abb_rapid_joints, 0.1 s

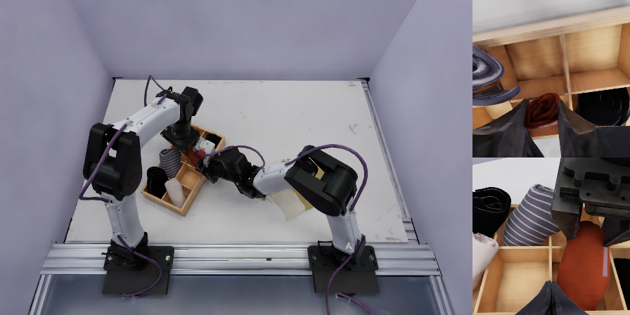R joints 55 118 56 44 -9 -4, 281 143 62, 40 86 -32, 91 -43 0, 3. L joints -20 112 86 -61 -15 -76, 347 180 70, 11 22 -97, 82 -57 -3, 32. Camera -99 12 860, 46 0 -89, 0 -100 0
T_ROB_R: MoveAbsJ [54.6,118.4,55.9,43.9,-9.4,-4.2], vmax, fine, tool0;
T_ROB_R: g_MoveTo 3.4;
T_ROB_L: MoveAbsJ [-20.0,112.4,86.4,-61.2,-14.8,-75.5], vmax, fine, tool0;
T_ROB_L: g_MoveTo 31.7;

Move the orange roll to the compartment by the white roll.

T_ROB_R: g_MoveTo 0.0;
T_ROB_L: MoveAbsJ [-17.3,111.7,96.7,-70.6,-14.4,-73.0], vmax, fine, tool0;
T_ROB_L: g_MoveTo 0.0;
